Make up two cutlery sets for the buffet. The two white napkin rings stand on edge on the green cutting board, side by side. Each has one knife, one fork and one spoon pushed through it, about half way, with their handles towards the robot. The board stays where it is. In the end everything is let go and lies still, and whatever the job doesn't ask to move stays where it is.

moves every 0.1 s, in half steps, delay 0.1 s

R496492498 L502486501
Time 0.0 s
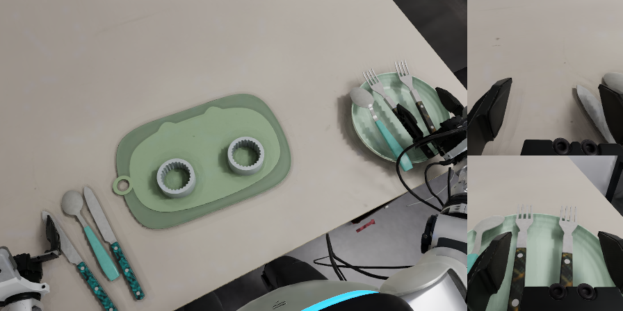C568 R591654341459506591591500541082e581632267 L411661283470519593595513528083e462642213

R491482496498498499500 L504472502
R463466491494492493494 L522452505493504497495
R440456488491488490494 L536438508489506495495
R441450495497488492500 L535448510491504496500
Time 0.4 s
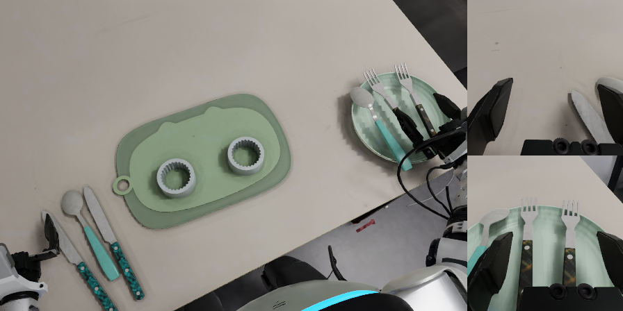C568 R587656337457517589590502543077e583634259 L414654283472524593596514525079e461641211

R435450499499488491492 L546468515488506493490
R431460493496488488492 L557482513482508492490
R424464485494484484495 L567486515478510491495
R420468484493484486491 L574496516476512490490
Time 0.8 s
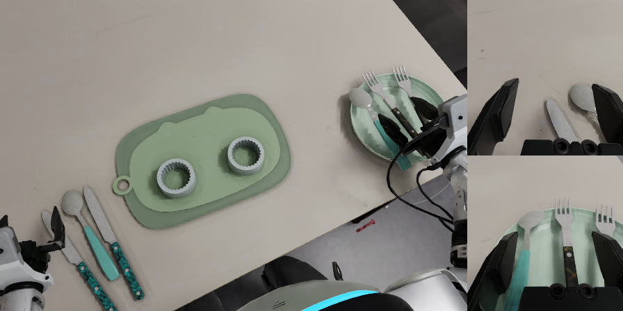C568 R575653334452527583587501550069e586634251 L423649286477533592597513520069e460639208

R420470484491484485492 L576504515476512490491
R418474483491484485500 L577506517475512492495
R417476480491484485492 L577508517473512491490
R418480479489484485492 L578508515473512491490
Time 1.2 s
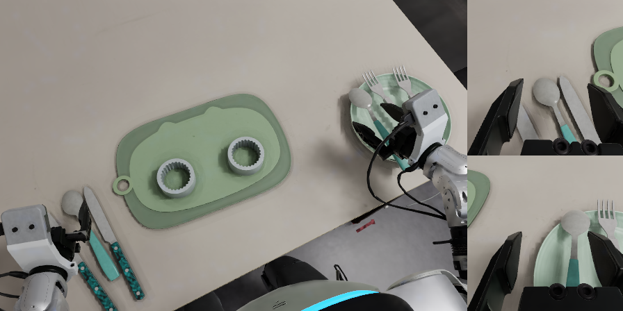C568 R561653330448541575582499557059e588632250 L436649290486547587599511510057e458638211

R421482478489484485500 L578512511473510491495
R418482479489484485492 L578512511472510490490
R419482477488484486492 L580514512472512490490
R419484477488484486495 L578516511469512491495
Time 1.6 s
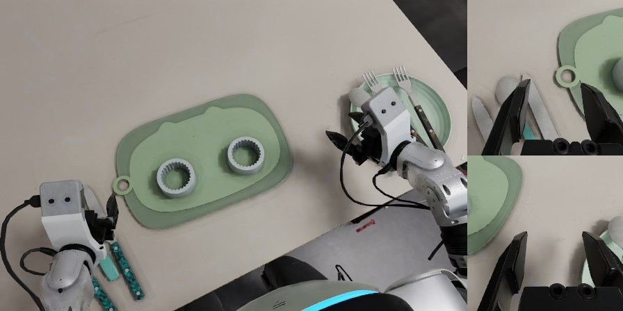C568 R547653325446554565576498565048e587631255 L450649293494559580600507502043e457638220

R421488476486484486491 L575518508471512492491
R422490474485484483492 L578518506470514489491
R425494473485484485500 L582516506472516488495
R452494480491490490500 L559510503480512490500
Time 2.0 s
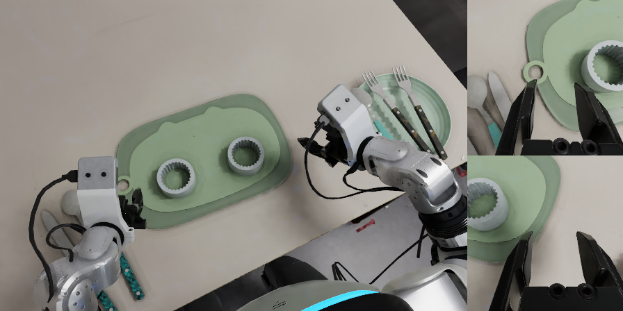C568 R533652320446565553569499572040e582632265 L462651295500571570600505496034e455636230

R461496484493492491493 L539508501488508493500
R461490490494492493493e470496540 L524504504492504494500e482478501
R454486491494490493500e464494544 L521498507495504496500e478474501
R463490491493492495500 L519500506496502494500
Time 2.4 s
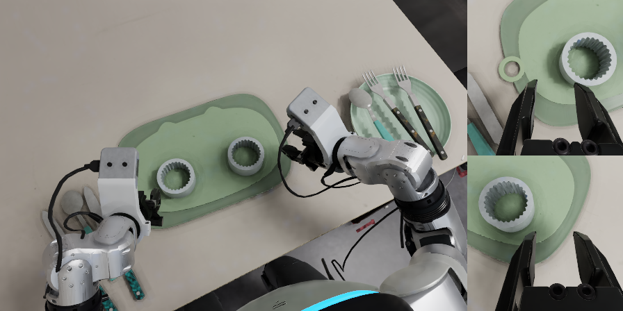C568 R526653317448572545565499576034e575634272 L466652295503576565600503492034e454633233

R466490492496494498500 L523500507497504492500
R477488499498496499500 L515496506
R480486502 L508494506e484476498
R480486500500498500500 L505496504e479474493
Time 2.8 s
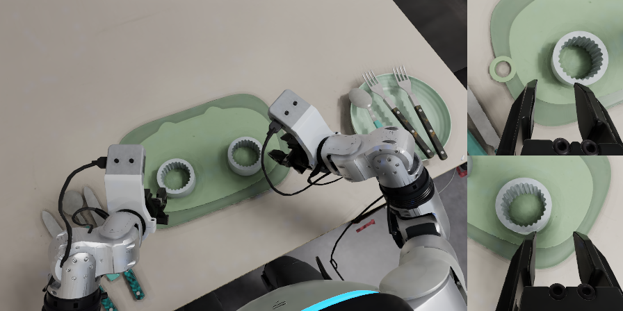C568 R521654315449576540563501578034e571633276 L469653295506577563600500491034e452631234

R480484502500498500500 L504494506
R478484500 L508494508
R480486500499496502500e508476518 L499492508
R483484504e517472516 L494494504
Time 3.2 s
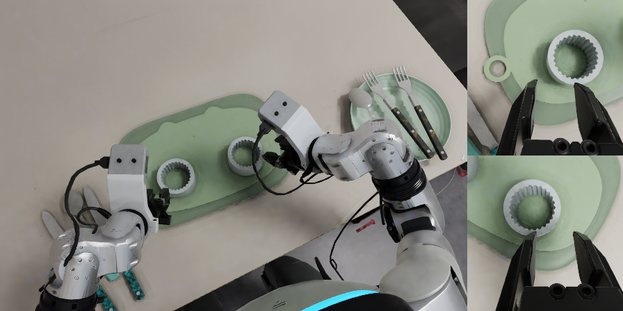C568 R519655313450578537561501579034e570632278 L470653295507577563599499490034e450628233

R485480509504500506500 L494496504e491484496
R484480506505502509500 Le491486496
R489478511506502507500
R491478511506502507500 L506502500
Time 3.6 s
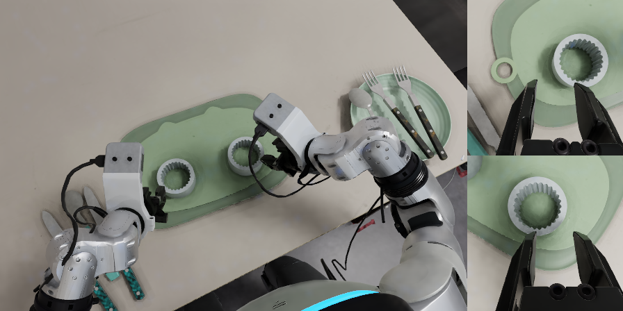C568 R518655313451579536560501580034e571630279 L469652296507577564600499491034e449627232

R493478512506502507500
R495482511504502506500
R497486507505502504500
R498492504
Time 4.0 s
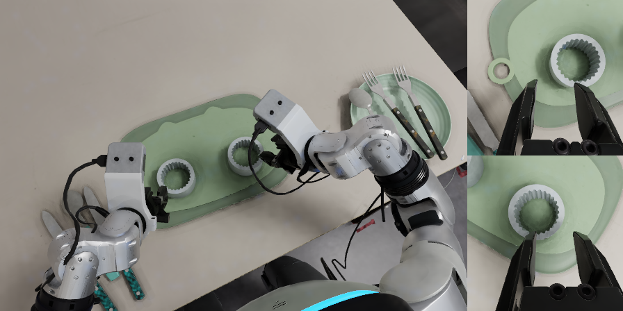C568 R517653314449577538561501579034e571629280 L469652296507577564600499491034e449627232

R499496502
hold
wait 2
R495506507 L501502509
R491510511 L503506519
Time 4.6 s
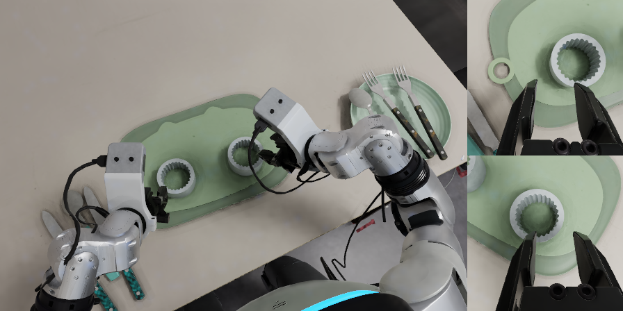C568 R517652314448576538561501579034e571629280 L469652296507577564600499490034e449627233

R480520526 L506516537
R473528534e490484518 L506524548
R475536533e496484516 L503534545
R480542526 L500540537
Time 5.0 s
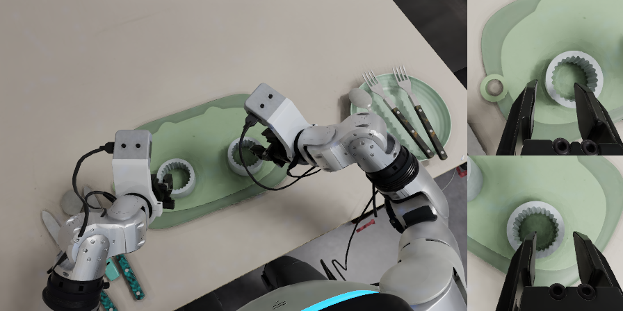C568 R513656319449577539561501579034e569629282 L471655304507577564599499490034e451628238

R483542515 L499542523
R488538512 L498538516
R492528508 L498530510
R498524506 L500524504
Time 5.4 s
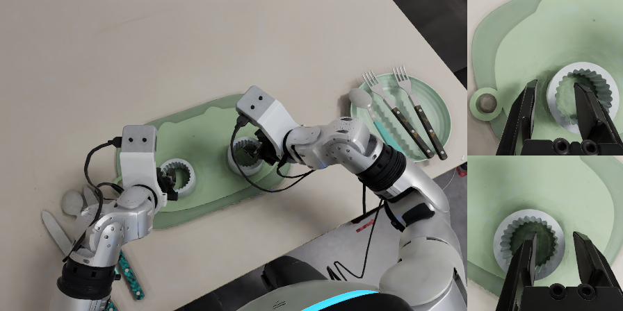C568 R511663321449577538561502579034e569628282 L470662307506577564600500491034e453629240

R498512504 L503514503
R499506502 L504508502
R499502502500500500467 L503506499498500499466
R499502502500500500467 L503502499500500500466
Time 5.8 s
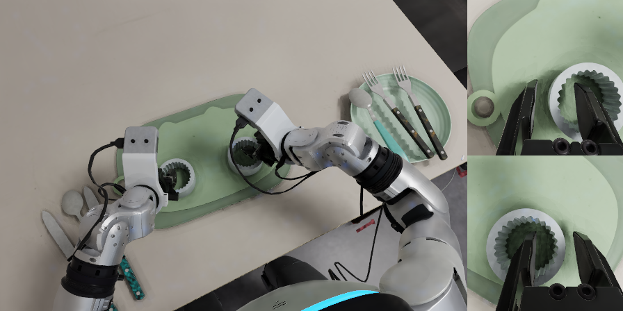C568 R511664321449577538561502579019e568629282 L470663307506577564600500491020e454630239

R499502502500500500481 L503502499500500500481
R500502500501500498486 L503504499498500499486
R500502500501500498486 L503504499498500499486
R500502500501500498486 L501504498498500499486
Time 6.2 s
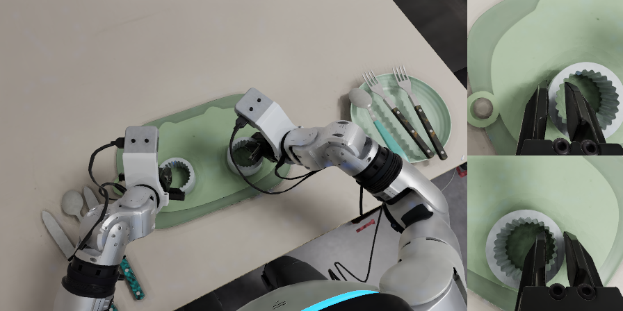C568 R510664321448576538561502579015e568629282 L471663308506576564600500491016e454630240

L501504498
L501504498
R501492498 L499492497
R501482498 L499482497
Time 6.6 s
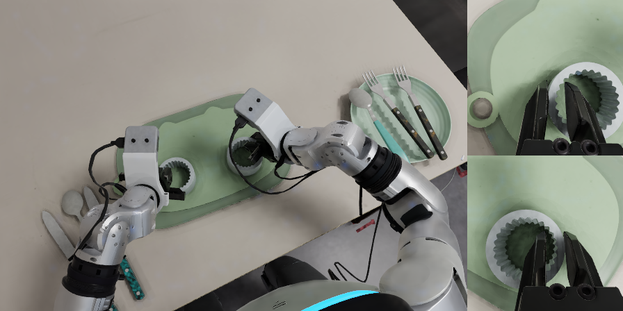C568 R510664321449577539561501579015e568629282 L471663308506576564600500491016e454630240

R498466499504496500490 L499466497501502503490
R490452502508494501490 L500450504507504505490
R484454508521488502490 L499450508512510512490
R479468509529482499490 L497462507516512518490
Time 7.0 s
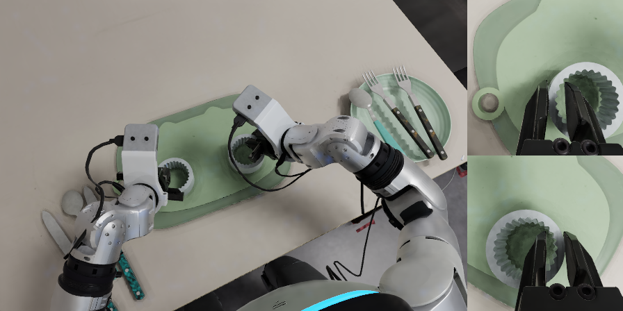C568 R510659322450576541559496581015e568627283 L470659307505577564599503489016e453629240

R476478511536478496490 L493472506519514523490
R475480513541478495490 L494474508520516526490
R475482513541478495490 L492478508520516526490
R472482514543478496490 L494480508520516526490
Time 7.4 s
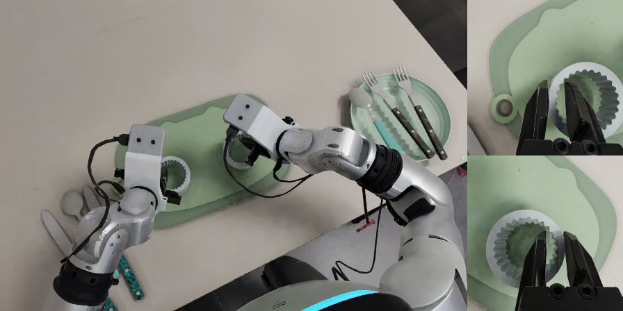C568 R507657323447569549548476585015e569626284 L469656307501572569596519480016e451627238

R472482514541476495490 L492480508520516524490
R472480514543476496490 L494480508520516524490
R473480513544476494490 L494480508520516526490
R471482512543476496490 L496478509520516526490
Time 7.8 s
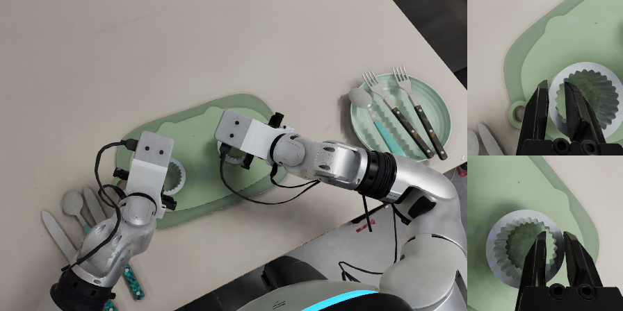C568 R503656325442559557535455582015e569625284 L468655307497565576590534473016e449625236

R473480513543476496490 L494478508520516526490
R475482513541478495490 L494476508522516525490
R475482513542478494490 L494478508522516525490
R475482513542476494490 L496478509520518524490
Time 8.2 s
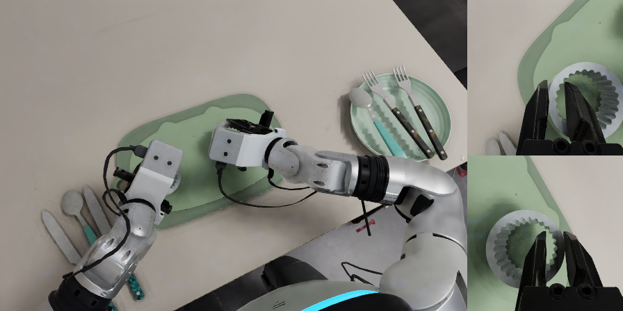C568 R498654327436547561522435573015e569624285 L466653307495557582581550470016e447623233

R475482513544476494490 L497478507520518526490
R476484511542476494490 L497476507520518526490
R476484511542478494490 L497474507522518525490
R475484509542478494490 L497476507520518524490
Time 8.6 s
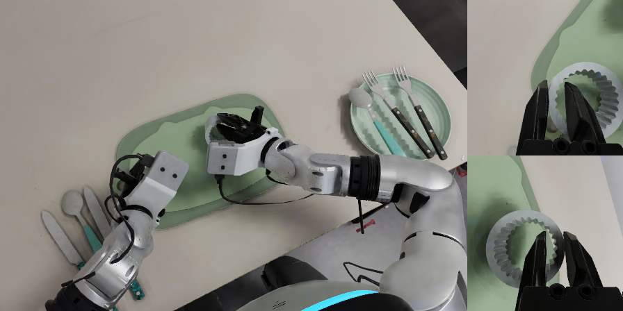C568 R494652329430535562510418557015e568623286 L465651308496549587569564467016e445621231

R475484509542476494490 L499478508519516523490
R476484511542476494490 L500482506518514520490
R474484511541476495490 L498482506516514520490
R475484509541476495490 L493482506516512520490
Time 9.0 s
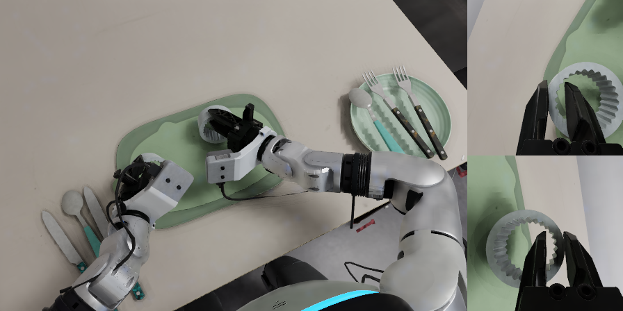C568 R490650331423524559499407537015e565622287 L464649308498542591558575467016e445619229

R476484510542476494490 L496484505516512520490
R476482510542478494490 L496484505516514520490
R476486510539478495490 L496484505516514520490
R478488510537478494490 L496484505516514520490
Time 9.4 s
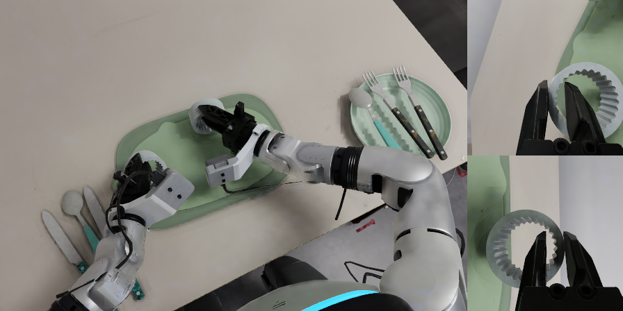C568 R486649332416514553492401513015e562622289 L463648309500535594547583469016e444618228

R485500509530484495490 L497486503516512520490
R492510508520488498490 L495486502516512520490
R497514507511494500490 L495486502514512519490
R500514506 L495484502513514521490
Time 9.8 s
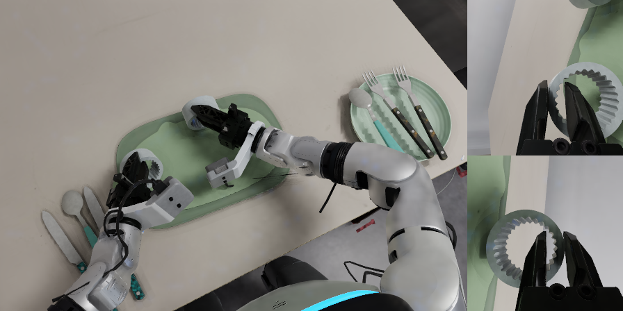C568 R484651332412509547489401499015e558623289 L463648309503529596535589472016e444617227

R500506506 L497484503515514521490
R500504504 L497482503516514520490
R503502503 L496482505516514520490
L496482505516512520490
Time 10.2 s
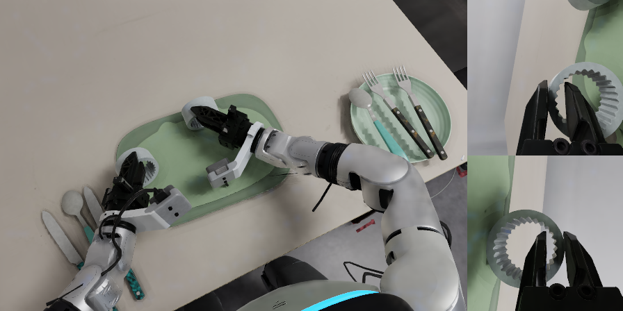C568 R483651333412507547490400497015e556624289 L462647309507523597523594475016e443617226

R502502501499502497515 L496482505516512520490
R502502501499502497515 L497482503516514520490
R502502501498500499512 L495482502515514521490
R503498503 L495482502515514521490
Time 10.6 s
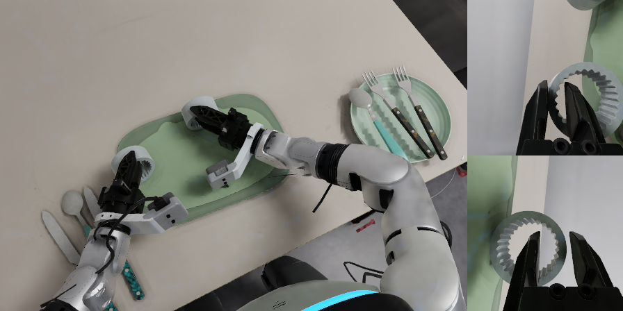C568 R483652332412509547489401498028e556624289 L461646309512518598511598481016e443616226

R505498498 L494482504515512521490
R506496490 L494484504514512519490
R516494476 L495484502514512519490
R521494470 L495484502513512516490
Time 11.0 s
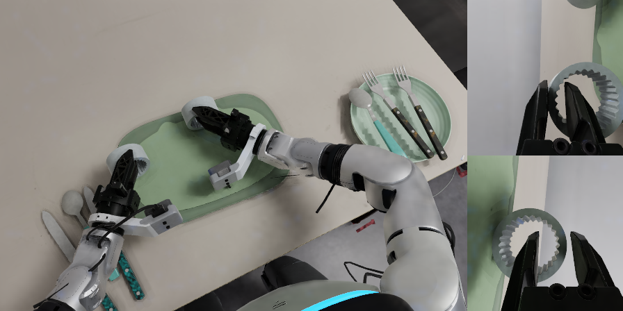C568 R485652331412508547490401498028e559624288 L460645309517513598499599487016e443616226

R514494471 L497486503510508513490
R508490475 L497488503507506509490
R511488483 L497488501506504507490
R515488485e525500491 L497488501505504504490
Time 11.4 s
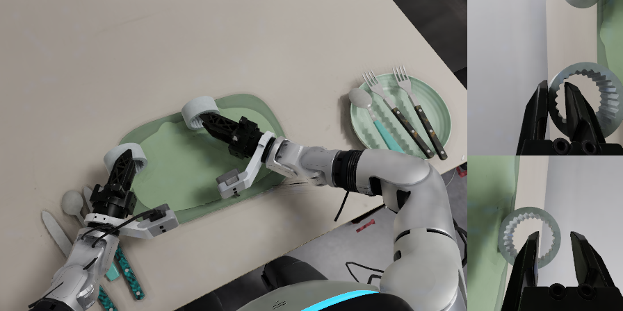C568 R489651327412508547489401498028e564623287 L460644309520511597492599491016e443615226

R512490486e522502490 L497488503506502502490
R508486490 L497488503506502502490
R507482494 L497488503
R509484495 L499490502
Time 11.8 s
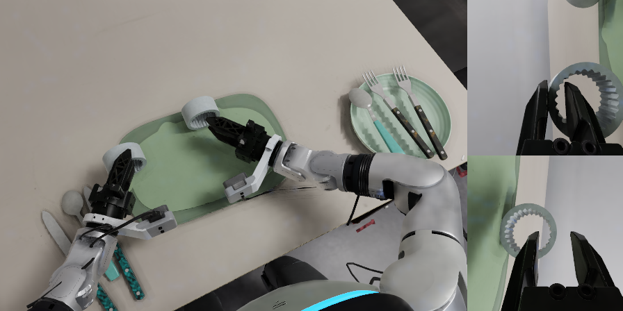C568 R491650325412509546489401498028e567622286 L460644309521509597491599492016e443615226

R509486495 L497492501
R504490495 L497494501
R501494498 L497496501
R500496500
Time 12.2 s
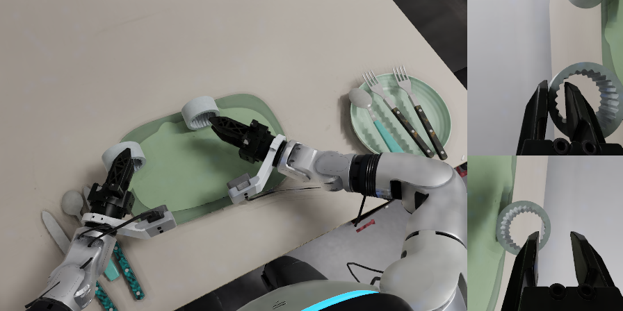C568 R492648325412509546489401498028e569622286 L460643309521509597491599493015e443615226

R502496501
R502496501
hold
hold
